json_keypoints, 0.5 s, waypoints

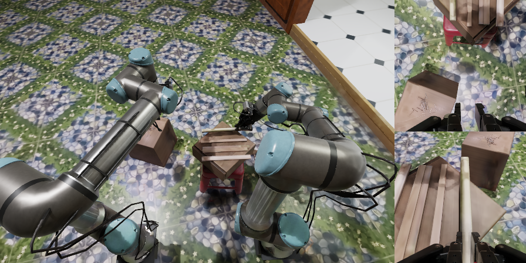R 511 -189 410, -1 54 -84, 100 1 0, 16. L 473 200 581, 0 0 -100, -100 -1 0, 24. Camera -127 20 1312, 57 0 -82, -3 -100 -2
{"right": {"points": [511.8, -253.0, 511.4, 492.7, -188.9, 410.1, 528.8, -188.4, 410.0]}, "left": {"points": [473.0, 200.5, 700.9, 451.0, 200.2, 581.0, 494.7, 200.5, 580.9]}}

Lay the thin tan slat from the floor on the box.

{"right": {"points": [494.6, -257.9, 507.7, 484.2, -194.4, 405.9, 504.2, -194.4, 405.9]}, "left": {"points": [472.9, 200.5, 701.1, 450.7, 200.1, 581.1, 494.9, 200.4, 581.1]}}
